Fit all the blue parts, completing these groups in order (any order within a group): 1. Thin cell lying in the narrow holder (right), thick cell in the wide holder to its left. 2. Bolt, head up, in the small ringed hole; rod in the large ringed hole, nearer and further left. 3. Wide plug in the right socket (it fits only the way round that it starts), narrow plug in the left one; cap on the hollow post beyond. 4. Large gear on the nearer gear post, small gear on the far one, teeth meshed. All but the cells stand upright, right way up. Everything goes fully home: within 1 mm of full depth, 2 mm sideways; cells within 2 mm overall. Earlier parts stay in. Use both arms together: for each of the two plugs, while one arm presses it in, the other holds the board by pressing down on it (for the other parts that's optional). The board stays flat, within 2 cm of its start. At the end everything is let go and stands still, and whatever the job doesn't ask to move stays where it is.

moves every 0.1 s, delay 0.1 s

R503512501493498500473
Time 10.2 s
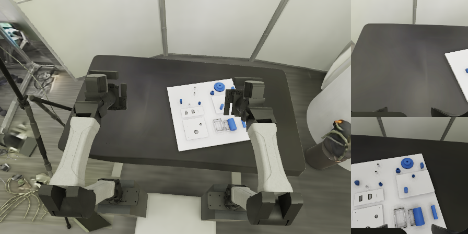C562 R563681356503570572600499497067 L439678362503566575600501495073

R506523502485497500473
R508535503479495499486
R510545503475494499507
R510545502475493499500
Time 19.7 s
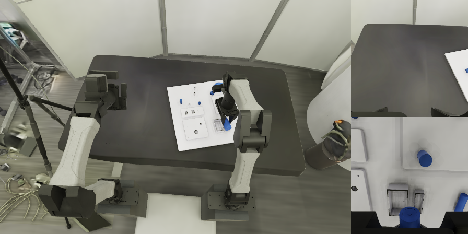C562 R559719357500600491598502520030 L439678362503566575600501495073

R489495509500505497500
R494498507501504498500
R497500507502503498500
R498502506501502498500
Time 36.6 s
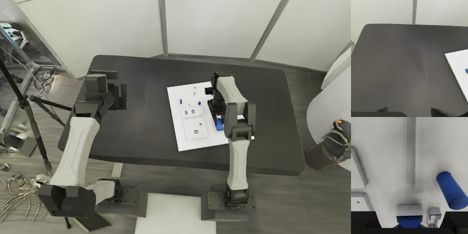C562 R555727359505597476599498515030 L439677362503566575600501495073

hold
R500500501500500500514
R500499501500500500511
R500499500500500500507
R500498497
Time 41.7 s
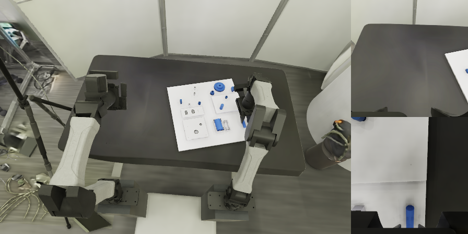C562 R588727363501600500599499513028 L439677362503566575600501495073

R498517500
R498515500
R498513500
R498513500
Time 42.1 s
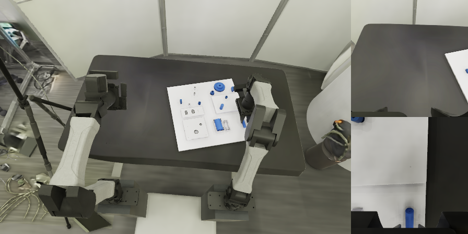C562 R588728363501600501599499513028 L439677362503566575600501495073

R498513500
R498513500
R498513500
R498512499
R498509499
R498504499
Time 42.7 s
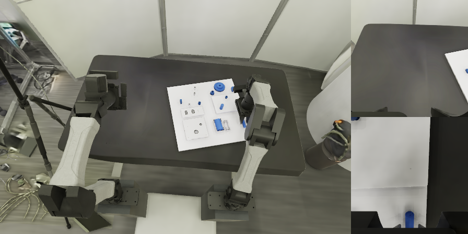C562 R588731363501600499599500513028 L439677362503566575600501495073

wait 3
R500501500
R500502501500501500500
hold
hold
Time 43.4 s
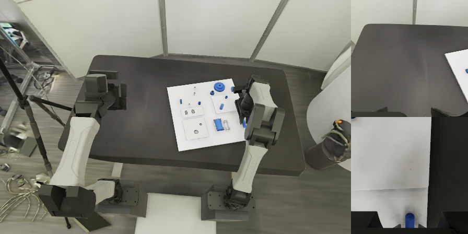C562 R588731363501600499599500513028 L439677362503566575600501495073

hold
hold
hold
R500500501500500500480
R500500501500500499480
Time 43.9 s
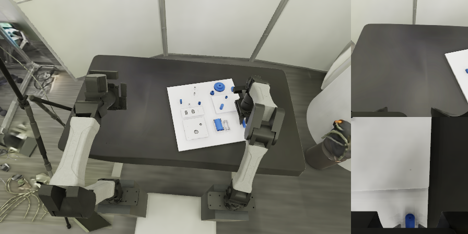C562 R588731363500600498599500512013 L439677362503566575600501495073

R500499501501500499493
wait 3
R500492500
R500484500
R500473500
R500461502
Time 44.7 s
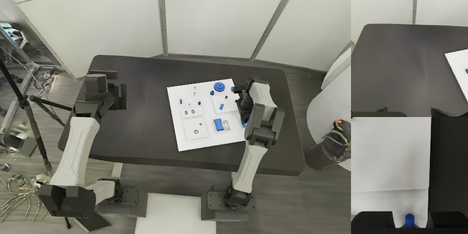C562 R587731361500600496599501512011 L439677362503566575600501495073

R495457507505500499500
R489458510507500499500
R481460507508499499500
R478459507510499499500
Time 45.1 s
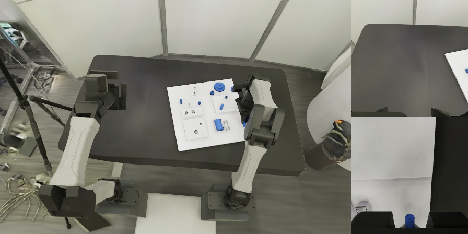C562 R583724361500600495599501513011 L439677362503566575600501495073

R477462505511499499500
R477468501511500500500
R475478497509500501500
R474485497509500502500
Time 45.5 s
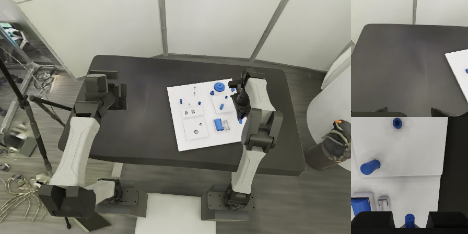C562 R576718362501600504599499515011 L439677362503566575600501495073

R474489496509499502500
R474491496509499502500
R479496497507500502500
R484501497505500502500
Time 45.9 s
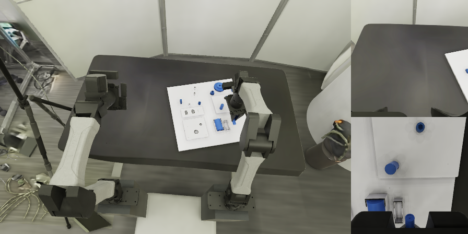C562 R569720361500599510599499516011 L439677362503566575600501495073

R488503497504501502500
R490501497504500502500
R492494499504500501500
R494491500504500501500
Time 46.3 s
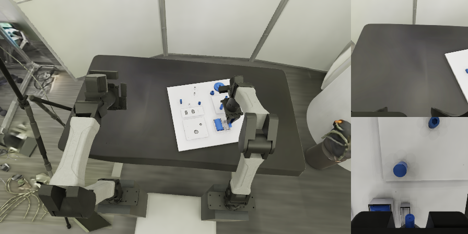C562 R567725360499599510599499516011 L439677362503566575600501495073

R496491502504500501500
R497493501504500501500
R497495501504500501500
R496496500503499501500
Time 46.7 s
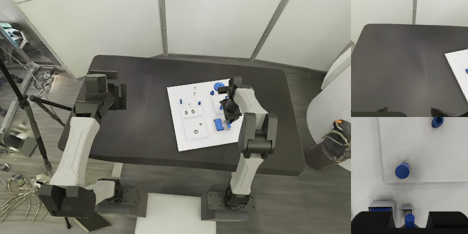C562 R567727360499599511599499515011 L439677362503566575600501495073

R496494500503499501500
R496492501503499501500
R497491501
R498490501
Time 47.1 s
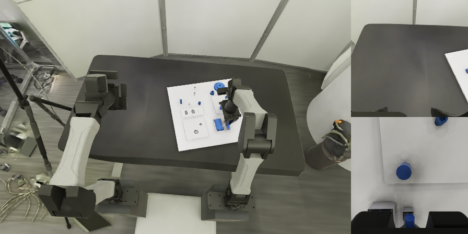C562 R566728360499599512599499516011 L439677362503566575600501495073

R498490501
R498490501
R498490501
R498492501
R499495501
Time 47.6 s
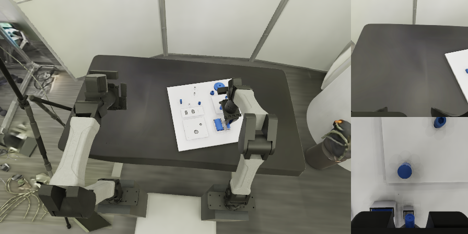C562 R566726360498599514599499516011 L439677362503566575600501495073

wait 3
R500502499
R499504499498500500500
R499506499
R499508500
R499510500
R500511499
R500512498
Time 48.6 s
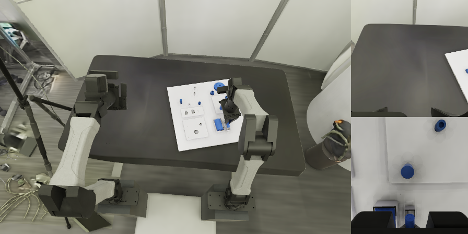C562 R565726360498599515599500516011 L439677362503566575600501495073

R500512497
R501511496
R501509496
R501508495
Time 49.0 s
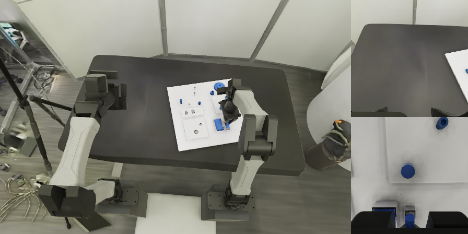C562 R565727359498599514599500516011 L439677362503566575600501495073

R501506496
R502506497498500500500
R502504498497500500500
R502505499495500499500
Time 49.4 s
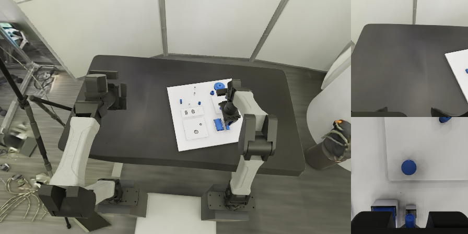C562 R565728358498599512599500516011 L439677362503566575600501495073

R502505500494501499500
R502506502493501499500
R502509503492501498500
R502509506493500498500
R503509507493501497500
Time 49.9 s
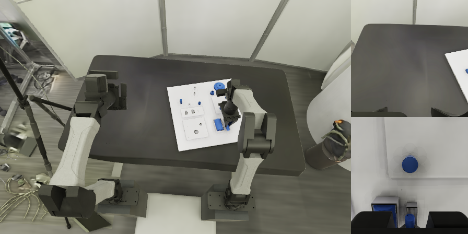C562 R565728357498600506599501517011 L439677362503566575600501495073

R503508506495501497500
R503508507497501498500
R503508506498501498500
R503508506
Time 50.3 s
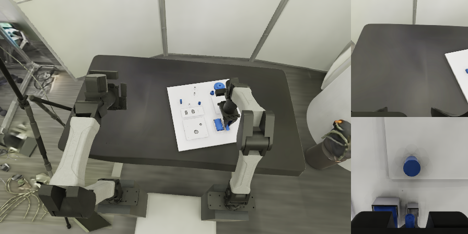C562 R565728357498600503599501517011 L439677362503566575600501495073

R503508505
R503507504
R502506503
R501505501
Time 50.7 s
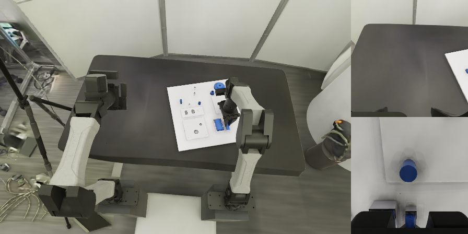C562 R565729358500600501599500516011 L439677362503566575600501495073

R500504500
R500503500
hold
hold
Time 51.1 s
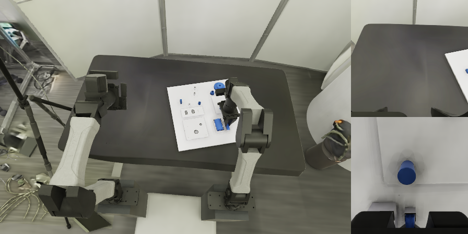C562 R565729359500600501599500516011 L439677362503566575600501495073

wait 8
R500501501
R500501502
R500501503
R500501504
R500501504
R500501504
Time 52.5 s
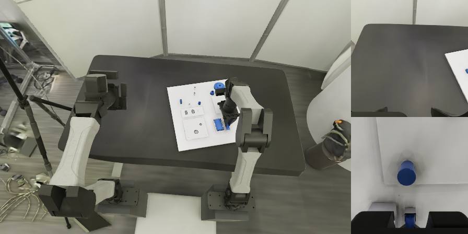C562 R565729359500600500599500516011 L439677362503566575600501495073

R500501504
R500501504
R500501504
R500501504
R500501504
R500501504
R500501504
R500501504
R500501504
R500501504
R500501504
R500500504
R500499504
R500499504
R500498504
R500498505
R500498505
R500498504
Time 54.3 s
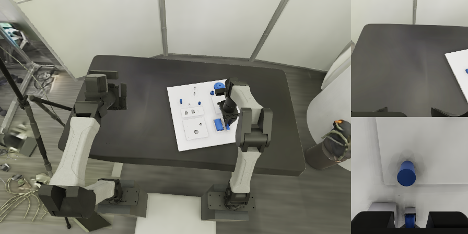C562 R565729359500600499599500516011 L439677362503566575600501495073

R500498504
R500498504
R500498504
R500498504
R500498503
R500498501
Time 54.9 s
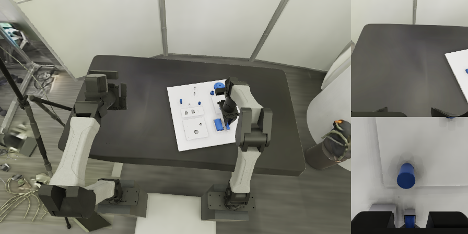C562 R565729360500600500599500516011 L439677362503566575600501495073

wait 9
R500499500
R500500499
R500501498
R500501497
R500501497
R500501497
R500501497
R500501497
R500501497
R500502497
R500501497
R500501497
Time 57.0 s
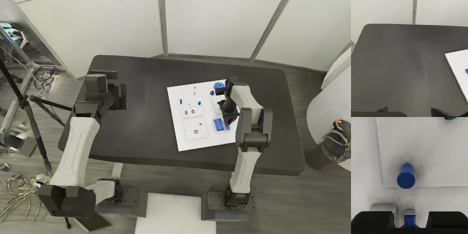C562 R565729360500600501599500516011 L439677362503566575600501495073

R500502497
R500502497
R500502497
R500502497
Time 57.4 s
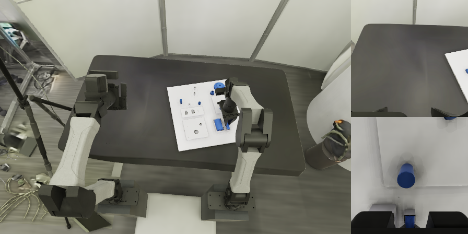C562 R566729359500600501599499516012 L439677362503566575600501495073

R500501497
R500500497
R500499497
R500499497
R500499498
R500499498
R500499498
R500499498
R500499498
R500499498
hold
R500499499
R500500498
R500500498
R500500498
R500500498
R500500498
R500500498500500500511
R500499498500500500511
R500499499500500500509
R500497502
R500489505
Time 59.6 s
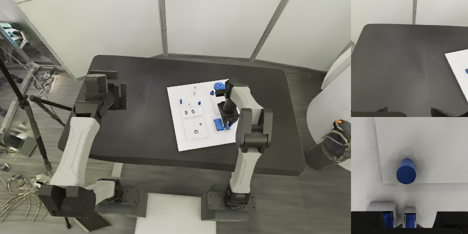C562 R566730358501600500599499516023 L439677362503566575600501495073

R500483505503500500500
R500472507504500500500
R500461511506500500500
R501455518508500500500
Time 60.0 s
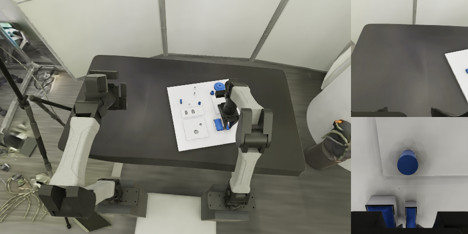C562 R566727354501600494599500516023 L439677362503566575600501495073

R501456526511501500500
R502465532511501500500
R502473533510502501500
R503478540515506501500
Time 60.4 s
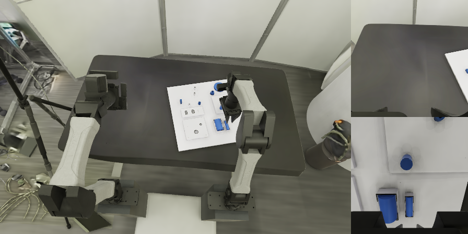C562 R566715362501600503599498516023 L439677362503566575600501495073

R504484543517509501500
R504492547516510502500
R506494552516511502500
R507497551514510502500
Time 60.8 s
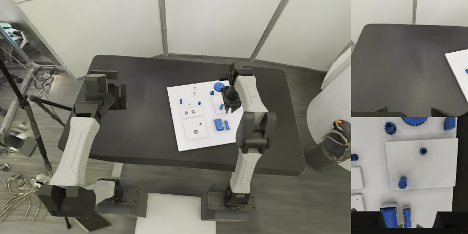C562 R565712374501598519600497508023 L439677362503566575600501495073

R509501549514511502505
R510502550515512502505
R511501546514511502500
R510507537510509501500
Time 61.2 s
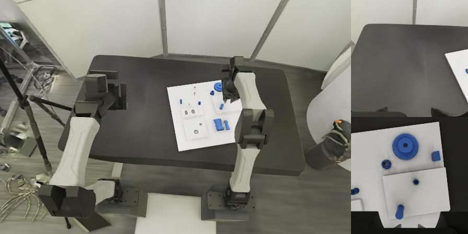C562 R566713387502595532600498500027 L439677362503566575600501495073

R510513530507507501500
R509516525506506501500
R510514522505506501500
R510512516504505500500
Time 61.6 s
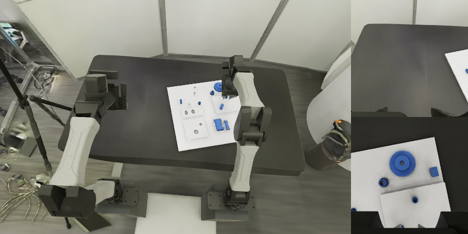C562 R566717394502592538600499496027 L439677362503566575600501495073

R509513512502504500500
R509515509501504500500
R509518507500504500500
R509520506499503500500
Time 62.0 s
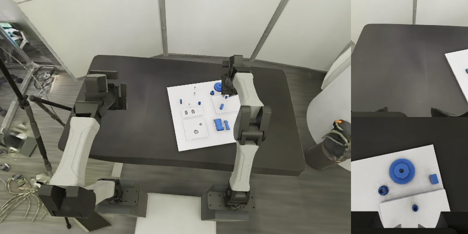C562 R566717396502591541600500495027 L439677362503566575600501495073

R509521504499503500500
R509519503499503500500
R509516502498503500500
R509512502498503500500
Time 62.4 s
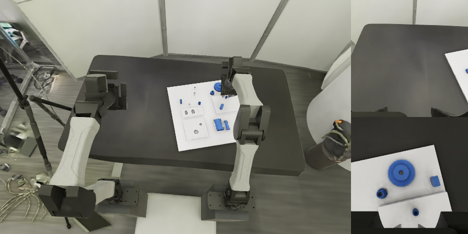C562 R566720397502591541600500495027 L439677362503566575600501495073

R509511503499503500500
R509510503499503500500
R509509503499503500500
R508508503
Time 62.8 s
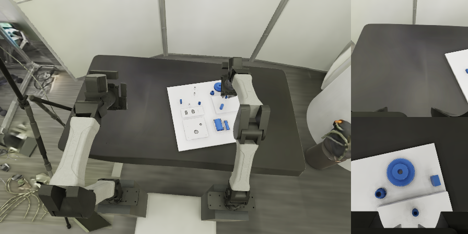C562 R567723396503592539600500494027 L439677362503566575600501495073

R505503504
R502497505
R500494505
R500495505
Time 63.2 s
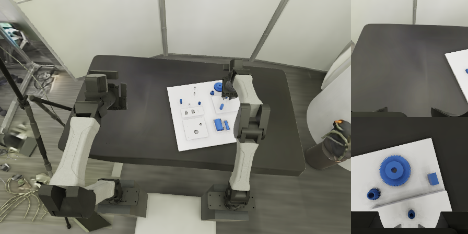C562 R568724396503592538600500492027 L439677362503566575600501495073

R500495504
R500496503
R500498501
hold
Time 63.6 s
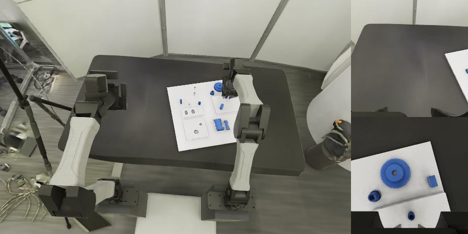C562 R568723397503592539600500492027 L439677362503566575600501495073

hold
hold
R500503503
R501506506
R502508507
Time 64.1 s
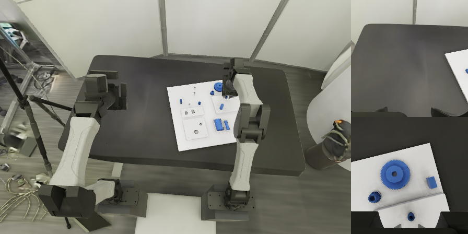C562 R568723399503591540600500492027 L439677362503566575600501495073

R502510505500500500500
R502511504
R502510503
R502512502
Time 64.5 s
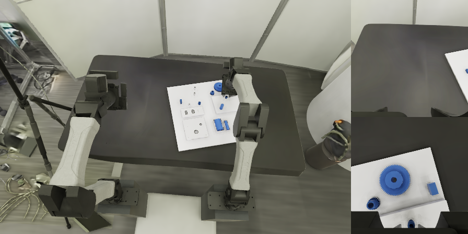C562 R569725401504591541600500492027 L439677362503566575600501495073

R502510501
R502507500
R502503500
R502502500
